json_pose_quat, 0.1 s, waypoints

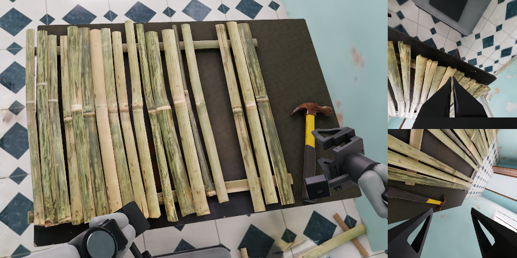R 388 -314 237, 65 16 -74, 66 37 66, 79. L 283 133 88, 10 5 -99, -47 88 0, 3. Camera 229 98 870, 33 -20 -92, -13 -98 16
{"right": {"position": [0.388, -0.314, 0.237], "rotation": [0.249, 0.499, 0.788, 0.261], "gripper": 0.079}, "left": {"position": [0.283, 0.133, 0.088], "rotation": [0.052, -0.240, 0.969, 0.012], "gripper": 0.003}}

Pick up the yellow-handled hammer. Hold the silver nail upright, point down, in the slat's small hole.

{"right": {"position": [0.405, -0.332, 0.216], "rotation": [0.238, 0.596, 0.703, 0.308], "gripper": 0.074}, "left": {"position": [0.287, 0.148, 0.091], "rotation": [0.073, -0.114, 0.991, 0.006], "gripper": 0.006}}
